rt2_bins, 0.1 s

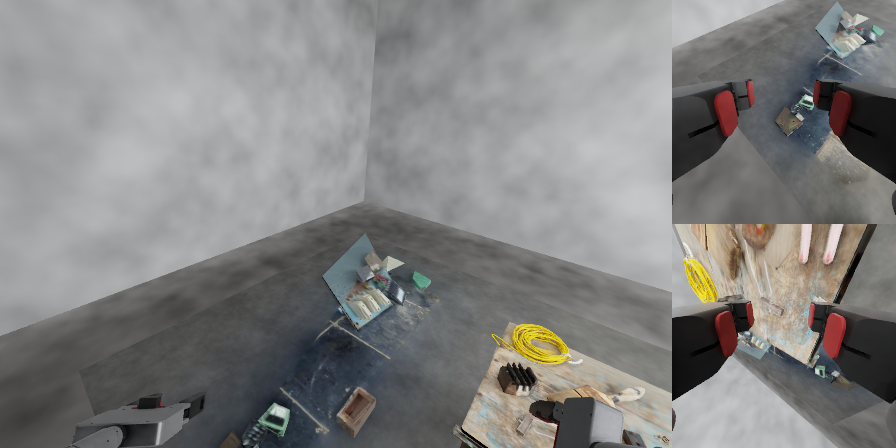R 573 -521 55, 56 -19 -80, -66 48 -58, 106. L 702 437 -8, 74 4 -67, 2 -100 -3, 106. Base. Camera 121 1 824, 92 -2 -40, 0 -100 3

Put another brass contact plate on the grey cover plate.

0 127 129 128 128 128 128 0 128 128 128 128 128 128 0 128 128 128
